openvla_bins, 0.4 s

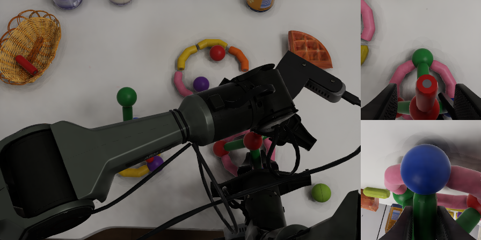R 138 73 777, 6 -50 87, -97 17 16, 17. L 143 -3 708, 21 10 97, 78 58 -23, 45. Camera 805, -1 -36 -93

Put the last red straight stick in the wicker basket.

128 128 128 128 128 128 13 129 129 133 128 128 128 117
